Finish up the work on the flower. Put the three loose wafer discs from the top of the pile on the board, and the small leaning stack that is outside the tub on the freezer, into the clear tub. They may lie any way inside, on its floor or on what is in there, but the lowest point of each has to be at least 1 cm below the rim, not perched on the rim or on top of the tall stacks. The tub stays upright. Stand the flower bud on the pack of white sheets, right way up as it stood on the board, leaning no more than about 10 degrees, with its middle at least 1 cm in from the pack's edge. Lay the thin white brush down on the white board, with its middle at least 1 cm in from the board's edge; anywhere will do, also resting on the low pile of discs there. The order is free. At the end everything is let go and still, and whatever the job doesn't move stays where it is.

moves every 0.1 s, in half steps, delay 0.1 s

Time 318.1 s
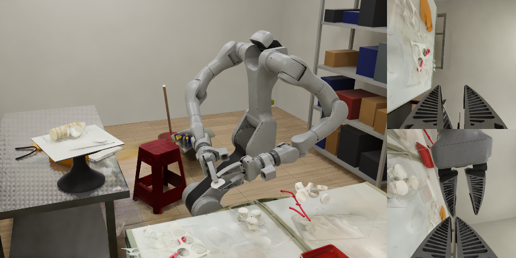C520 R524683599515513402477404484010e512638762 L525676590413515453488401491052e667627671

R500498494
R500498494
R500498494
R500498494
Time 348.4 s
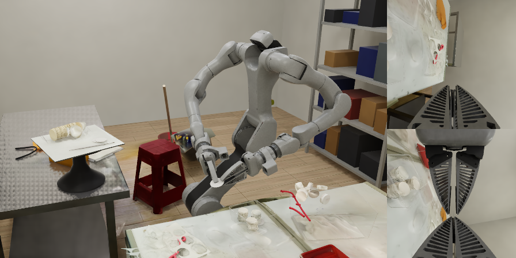C520 R524683601515513402476404484002e511637764 L530681603415529456476404483014e672621677

L500500506
L500498506
L501498504
hold
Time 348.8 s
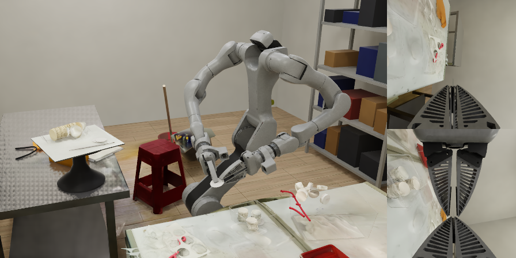C520 R524683601515513402476404484002e511637764 L529681604415529456476404483014e672621678

hold
hold
hold
hold
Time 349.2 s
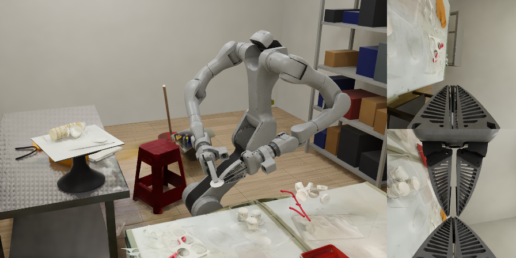C520 R524683601515513402476404484002e511637764 L529681604415529456476404484014e672621678

hold
hold
L500498500500500500495
L500498500500500500495
L500498500500500500495
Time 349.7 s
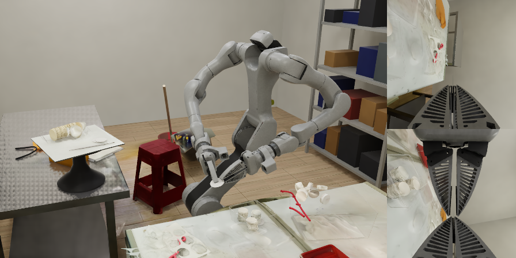C520 R524683601515513402476404484002e511637764 L529681604415529456476404484008e672621679

L500500500500500500495
L500500500500500500495
hold
hold
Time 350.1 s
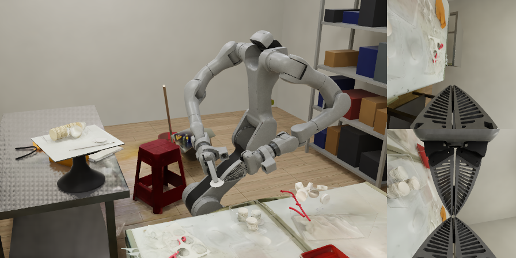C520 R524683601515513402476404484002e511637764 L529681604415529456476404484001e672621679

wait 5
R500500500500500500514
R500500500500500500513
R500500500500500500510
hold
hold
